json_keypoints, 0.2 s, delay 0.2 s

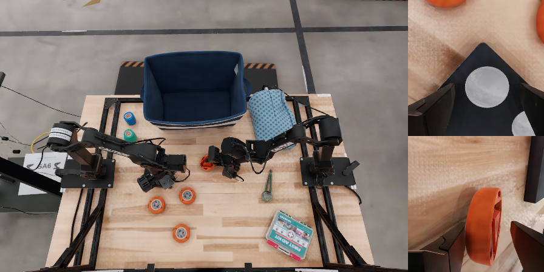R 41 -16 33, 6 74 -67, 6 66 75, 39. L -33 179 42, -8 -8 -99, -58 81 -1, 54. Camera -301 9 1037, 42 0 -91, -1 -100 -1
{"right": {"points": [33.2, -105.1, 113.2, 38.8, -35.2, 11.6, 42.5, 3.6, 55.3]}, "left": {"points": [-22.9, 188.5, 161.3, -54.7, 209.4, 41.6, -11.5, 148.9, 42.6]}}

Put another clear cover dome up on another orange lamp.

{"right": {"points": [28.7, -155.5, 130.6, 32.8, -100.2, 17.8, 38.0, -46.4, 68.9]}, "left": {"points": [-22.5, 188.6, 153.5, -47.6, 199.5, 33.9, -18.2, 158.5, 34.7]}}
